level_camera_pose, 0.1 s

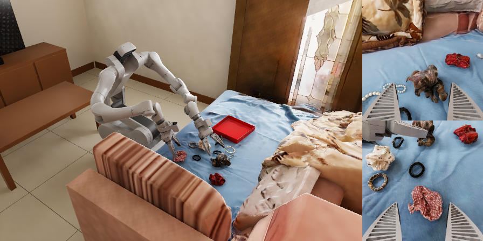R -24 1170 1366, 43 90 -6, -18 2 -98, 104. L 233 1169 1364, 50 57 -65, -79 0 -61, 115. Camera 1257, 0 56 83, 100 0 0
R494793591543590494482502402104 L558792591550557435421500439115

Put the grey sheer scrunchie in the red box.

R496790590544590493482501402104 L559792589550557435421500439114
